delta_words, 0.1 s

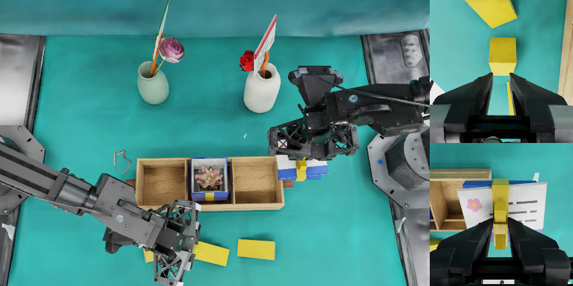R 181 671 212, 0 100 0, 100 0 1, 16. L -35 752 40, 26 96 -7, 22 1 98, 17. Camera 827, 1 94 33, 100 -2 0

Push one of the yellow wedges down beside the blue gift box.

R tipaway 0 close 16 L left 1 down 11 away 1 tipaway 1 cw 1 open 1
